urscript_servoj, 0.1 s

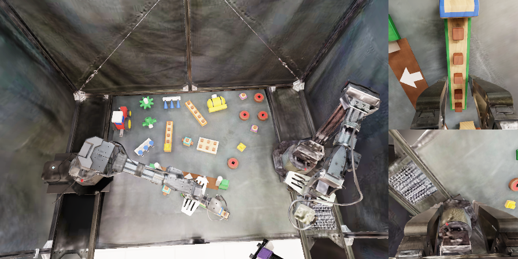R joints 56 -30 31 0 88 1, -164 -354 215, 0 0 -100, 56 83 0, 47. L joints -17 30 -3 -1 55 12, -145 -2 24, -6 -11 -99, -87 49 0, 31. Camera -276 10 1033, 42 -2 -91, -5 -100 0
servoj([0.9823, -0.5231, 0.5436, -0.0071, 1.5446, 0.0206]) # right
rq_move(72) # right
servoj([-0.2921, 0.5313, -0.0538, -0.0174, 0.9587, 0.2105]) # left
rq_move(133) # left

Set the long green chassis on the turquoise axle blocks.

rq_move(67) # right
servoj([-0.2934, 0.5086, -0.0763, -0.0171, 1.0037, 0.2081]) # left
rq_move(255) # left
